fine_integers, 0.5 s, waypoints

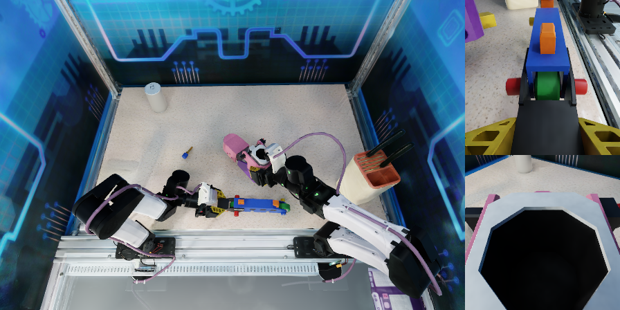R 250 -94 168, 69 60 -41, 64 -77 -5, 73. L 139 41 62, -4 -94 -35, -100 3 2, 40. Camera -164 -8 951, 49 1 -87, 0 -100 -2
24986,-9407,16791,-22123,-7627,-14040,7257,13899,4081,6217,14394,-14730,9862,3973

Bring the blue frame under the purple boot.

28798,-7920,22178,-23441,-6615,-13512,6014,16670,3099,7492,16167,-13418,11291,2656
